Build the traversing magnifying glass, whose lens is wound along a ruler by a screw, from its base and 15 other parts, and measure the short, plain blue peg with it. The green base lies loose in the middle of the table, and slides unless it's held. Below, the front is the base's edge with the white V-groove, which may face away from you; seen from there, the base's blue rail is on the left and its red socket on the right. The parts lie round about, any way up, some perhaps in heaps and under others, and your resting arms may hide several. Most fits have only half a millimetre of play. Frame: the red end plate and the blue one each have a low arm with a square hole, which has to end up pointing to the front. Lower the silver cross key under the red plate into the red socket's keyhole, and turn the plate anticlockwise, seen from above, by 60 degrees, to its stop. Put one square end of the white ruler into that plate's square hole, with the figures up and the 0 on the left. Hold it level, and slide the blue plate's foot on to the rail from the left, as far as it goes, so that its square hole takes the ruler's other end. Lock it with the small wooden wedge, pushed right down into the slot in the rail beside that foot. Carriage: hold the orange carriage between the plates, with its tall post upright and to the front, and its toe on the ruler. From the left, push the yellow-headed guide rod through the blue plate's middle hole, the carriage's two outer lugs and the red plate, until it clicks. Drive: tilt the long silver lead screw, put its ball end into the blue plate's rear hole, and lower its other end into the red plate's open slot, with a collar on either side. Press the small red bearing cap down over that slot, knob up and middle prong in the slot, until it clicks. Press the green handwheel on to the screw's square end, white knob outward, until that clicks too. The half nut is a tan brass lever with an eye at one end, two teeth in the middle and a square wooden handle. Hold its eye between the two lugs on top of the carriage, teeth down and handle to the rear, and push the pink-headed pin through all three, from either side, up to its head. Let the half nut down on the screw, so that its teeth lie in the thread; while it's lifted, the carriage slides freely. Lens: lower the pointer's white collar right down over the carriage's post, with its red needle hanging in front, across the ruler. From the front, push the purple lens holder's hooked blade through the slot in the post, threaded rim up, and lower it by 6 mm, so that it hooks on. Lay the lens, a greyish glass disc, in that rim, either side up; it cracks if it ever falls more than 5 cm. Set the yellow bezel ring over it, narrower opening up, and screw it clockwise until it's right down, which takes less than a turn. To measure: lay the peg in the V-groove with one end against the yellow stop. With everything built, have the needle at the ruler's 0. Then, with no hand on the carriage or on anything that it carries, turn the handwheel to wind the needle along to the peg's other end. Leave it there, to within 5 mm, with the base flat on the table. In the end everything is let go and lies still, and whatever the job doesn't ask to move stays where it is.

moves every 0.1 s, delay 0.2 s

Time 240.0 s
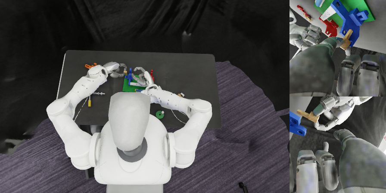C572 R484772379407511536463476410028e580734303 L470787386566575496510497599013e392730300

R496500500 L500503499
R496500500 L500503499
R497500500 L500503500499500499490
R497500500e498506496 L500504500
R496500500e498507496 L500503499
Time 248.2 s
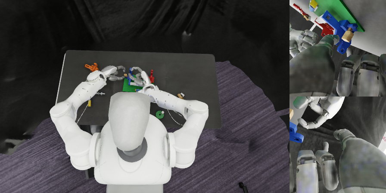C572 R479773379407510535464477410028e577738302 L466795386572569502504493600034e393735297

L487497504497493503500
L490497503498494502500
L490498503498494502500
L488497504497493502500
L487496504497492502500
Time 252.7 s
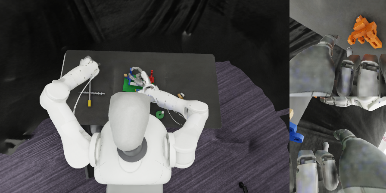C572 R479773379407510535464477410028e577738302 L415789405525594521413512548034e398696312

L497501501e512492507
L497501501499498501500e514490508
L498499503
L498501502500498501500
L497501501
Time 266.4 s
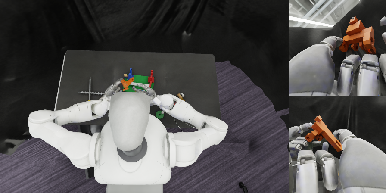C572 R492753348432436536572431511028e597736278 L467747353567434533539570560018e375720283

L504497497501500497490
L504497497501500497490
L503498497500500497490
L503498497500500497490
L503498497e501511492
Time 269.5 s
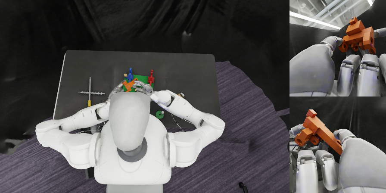C572 R487748352432434531572431510028e594738282 L471743349555423532549561562018e378735274

hold
hold
R500500500499500500471
R500500500500500500471
R500500500500500500489
R500500500500500500489
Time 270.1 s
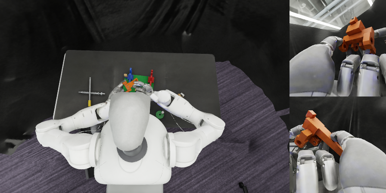C572 R487747352432434531572431511014e594738282 L471743349556423532549561562018e378735274

R500500500500500500489
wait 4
L500500500500500499521
L500500500500500499521
L500500500500500500515
hold
hold
hold
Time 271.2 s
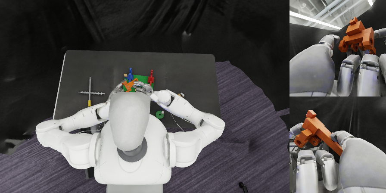C572 R487747352432434531572431511014e594738282 L471743349555423531549561562033e378735274

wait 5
R500499501502500498490 L497504498
R501499502504500496490 L494509496
R502499503505500496490 L492511495
R502498503506500496490 L492511495e500507486
R502498503506500496490 L492511495e501509484
R502498503505501496490 L493511495
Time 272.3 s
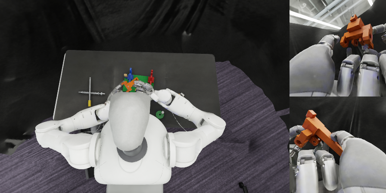C572 R487747353429435527568427507014e595737283 L469747347555423531549561562033e377735273

R503498503507501495490 L492507500501499504500
R503497503508500495490 L489504505501498508500
R503497504508500494490 L488503507501497509500e496496490
R503497504508500494490 L489502507502497508500e497499489
R503497504508500495490 L489503506501498508500
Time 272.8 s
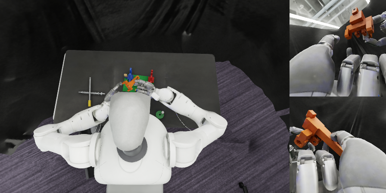C572 R488745354423439520562421497014e596734284 L464751348560427532543563564033e376735268

R503498504508500494490 L488503506501498509500
R503498504508500494490 L488503507502497509500
R503497504508500494490 L489503507501497509500
R503499504508500494490 L489503506501498509500e497496492
R503501504509500494490 L488503506502498509500e498498492
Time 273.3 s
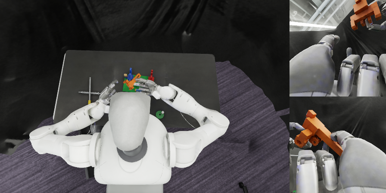C572 R490744356417446511553416486014e597732285 L458752352569436533530567568033e374732265

R503501505509501494490 L488504506501497509500
R503501504508501495490 L489503506501498508500
R503503504507500495490 L489503506501498508500
R503505504508500494490 L488503507501497509500
R503505504509500494490 L488503507502497509500
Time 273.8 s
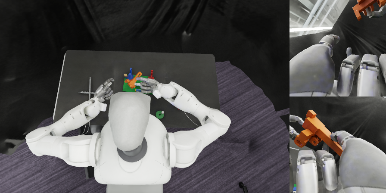C572 R491744357412454504544414473014e598730286 L452754355577447534516569571033e372729263

R503505504508500495490 L488503507502498509500
R503506504508500495490 L489503506501498509500
R503507504508500494490 L489503506501497509500e498498495
R503507504508501494490 L488502507501497509500e499498495
R503507505508501494490 L488503506501498508500
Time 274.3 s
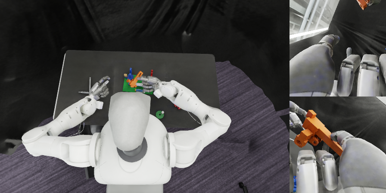C572 R492747359407463498535415461014e598729287 L446756359583459537501568574033e370726263

R503507505508500494490 L488503506502498508500
R503507504508500495490 L489503507502497509500
R503507504508500495490 L489503507501497509500
R503507504508500494490 L489503506501498508500
R503507504508500494490 L488503506501498509500
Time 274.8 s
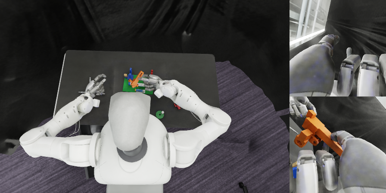C572 R494751361404474494525418449014e598728287 L440757363587471540486564575033e369724261

R503507504508501495490 L488503507501497509500
R503507505509501495490 L488503507502497509500
R503507505508500494490 L489503507502498508500
R503507504508500494490 L489502507501498508500
R503507504509500494490 L488502507501497509500
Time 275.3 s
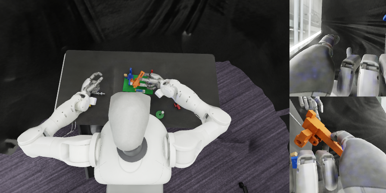C572 R495755362401486491517424437014e598728288 L434759366589484543473558576033e368722261

R503507504508500495490 L488503506501497509500
R503507504508500495490 L489503506501498509500
R503507504508501494490 L488503507501498509500
R503507505508501494490 L488503507502497509500
R503507505509500495490 L488503506502497509500
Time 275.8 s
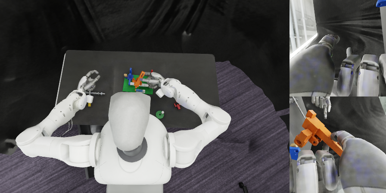C572 R497759364401498489509432427014e598727289 L428761370588498547461551576033e368720262

R503506505508500495490 L489503506501498508500
R503506504508500495490e500495504 L489503507501498508500
R503507504509500494490 L488503507501497509500
R503507505509501494490 L488503507501497509500
R503506505508501495490 L489503506501498508500
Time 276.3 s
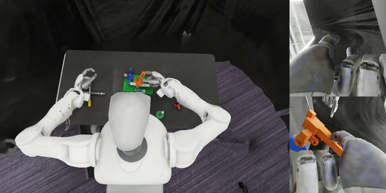C572 R498763365401510490503443418014e598726290 L422763374585510551449541576033e368719262

R503508505510500493490 L494501503501499504500
R504510506511500492490
R504509505510500494490
R503507504509500494490
R503507504509500494490
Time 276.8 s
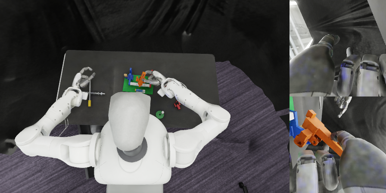C572 R500768367403524493496458409014e597726291 L419764376583517554444535575033e368719262

R503507505509500494490
R502506504508500495490
R502505504507500496490
R502505504506500496490
R502504503506501496490
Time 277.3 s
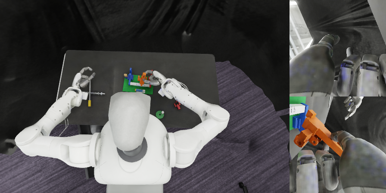C572 R501772369406535497492472404014e597726291 L419764376583516554444535575033e368719262

R502503503506501497490
R502503502505500497490
R501503502504500497490
R501502503503500498490
R501502502503500498490
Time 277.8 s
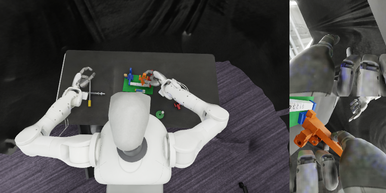C572 R502775370409541501490482402014e596726292 L419764376583516554444535575033e368719262

R501502502504500498490
R501502502504500498490
R501502502504500498490
R501501502503500498490
R501501502503500498490
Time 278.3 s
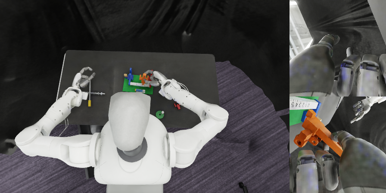C572 R502777371411545504490488401014e596727292 L419764376583516554444535575033e368719262

R501502502504500498490
R501502502504500498490
R501502502503500498490
R501502502503500498490
R501501502504500498490
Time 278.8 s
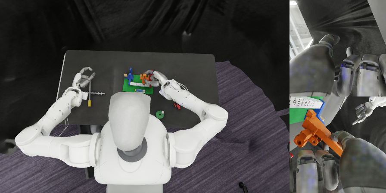C572 R503778371412548506490493401014e596727292 L419764376583516554444535575033e368719262

R501500502
hold
hold
hold
hold
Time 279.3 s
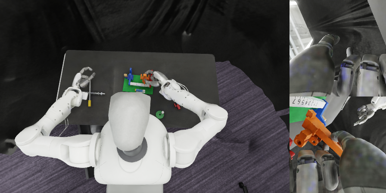C572 R503779372413550507490497401014e595727292 L419764376583516554444535575033e368719262

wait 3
L502503500493497502500
L504506500486495504500
L504506500484495505500
L504506501484495505500
L505506501484494505500
L505506500484494505500
L505506500484495504500
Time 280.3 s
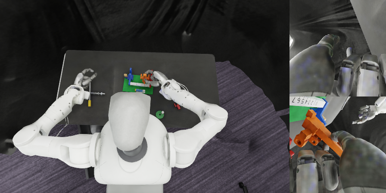C572 R503779372413550508490497401014e595727292 L421768376575538554434548558033e367716263

L505506500484495504500
L504507497484494506500
L502508494485494507500
L495507491488494507500e500448529
L489508488489494509500e502449524
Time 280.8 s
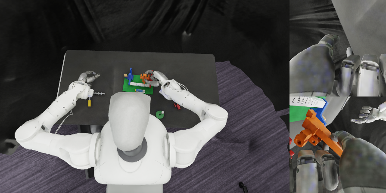C572 R503779372413550508490497401014e595727292 L424772375567558547426555538033e368715269

L483509485490493510500e503451520
L481509484491493510500e505455517
L483506487493495509500e505465513
L489504489495497507500e505476509
L495505489496498505500
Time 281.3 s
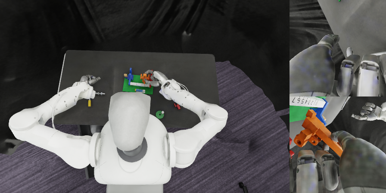C572 R503779372413550508490497401014e595727292 L422777370557571542418551525033e370698279

L496506489497499505500
L496507489497499505500
L496506489497498504500
L496506489497498504500
L498504494498499503500e507486509
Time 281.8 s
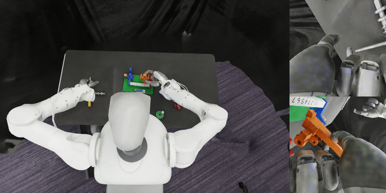C572 R503779372413550508490497401014e595727292 L418780364547579539412544519033e372690282

L498503494497499503500e508485510
L496505491497499504500
L496506489497499505500
L496506489497499505500e511486512
L496506489497498505500e513484514
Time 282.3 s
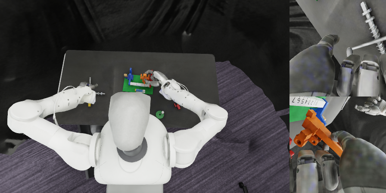C572 R503779372413550508490497401014e595727292 L416783359541584536409538514033e375684286

L496506490497498505500
L498504494498499503500
L497504493497499503500
L496506489496499504500e514488513
L496507488497499504500e517486515
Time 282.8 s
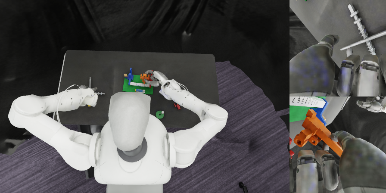C572 R503779372413550508490497401013e595727292 L414786354533589533406531510033e380680291

L496506490497499505500
L496506490497498505500
L496507489497498504500
L497504493498499503500
L498504493498499503500e530484521
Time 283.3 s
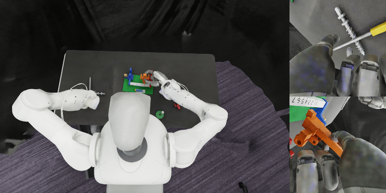C572 R503779372413550508490497401013e595727292 L411790348525593528403524505034e387675297

L497505491497499505500
L496506490497500505500
L496506489497499504500
L496506490497499504500e525497515
L497505491497499504500e523498513
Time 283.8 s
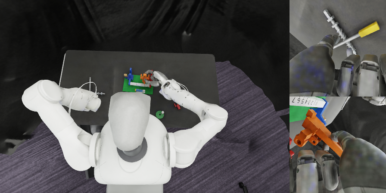C572 R503779372413550508490497401013e595727292 L409793343517596524402517502034e400670305

L498505492497499504500
L498504493498499503500
L498504494498499502500
L498504494498500502500
L497503495498500503500e519500509
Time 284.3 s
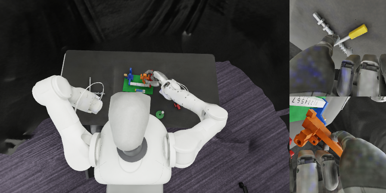C572 R503779372413550508490497401013e595727292 L407796339511597520401511499034e409670310

L498503496e521500509
L499502496499499502500
L499502496
L499502496499500501500
L499502497499500501500e521500507
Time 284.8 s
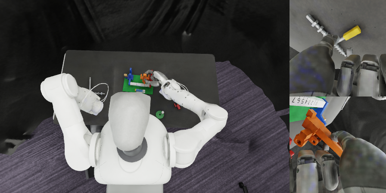C572 R503779372413550508490497401013e595727292 L406797336506598517400507498034e416670313

L499502497499499502500e527500508
L499501498
L499502498
L499502497499500501500e517501504
L499502497e523501505
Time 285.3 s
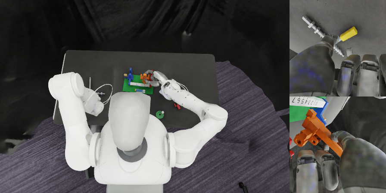C572 R503779372413550508490497401013e595727292 L405798335504599516400504497034e423671315

L500501498499500501500
L499501498
L499502498499500501500
L499502497499500502500e511503503
L499502497e512503503
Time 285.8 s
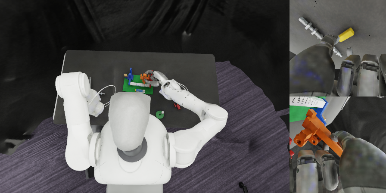C572 R503779372413550508490497401013e595727292 L405799333502599515400503496034e429672317

hold
hold
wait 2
L501503501499499499500
L501506501499499498500
L500507500499499497500
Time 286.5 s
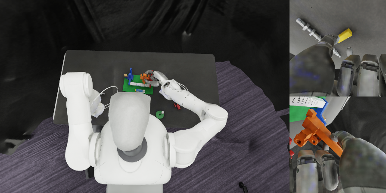C572 R503779372413550508490497401013e595727292 L405800332501599514400501496034e431673317

L500507500
L500506500500500498500
L500503500
L500503500
L500504501499499499500
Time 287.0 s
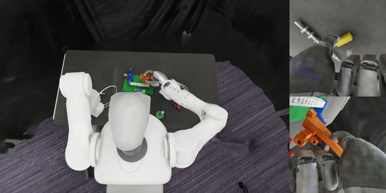C572 R503779372413550508490497401013e595727292 L405803333504599513400505495034e430675318

L500504501
L500504500500500499500
L500504500500500498500
L500503500
L500503500
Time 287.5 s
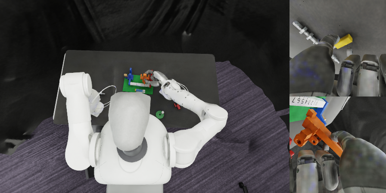C572 R503779372413550508490497401013e595727292 L405805333506599512400507494034e430676319

L500504500499500499500
L500504500
L500502500
L500502500
L500503500
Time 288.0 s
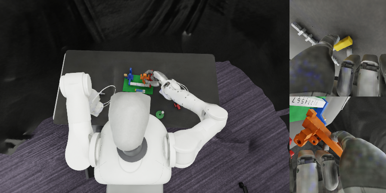C572 R503779372413550508490497401013e595727292 L405807333508599511401509494034e429678319

L500502500
L500502500
L500503500
L500502500
hold
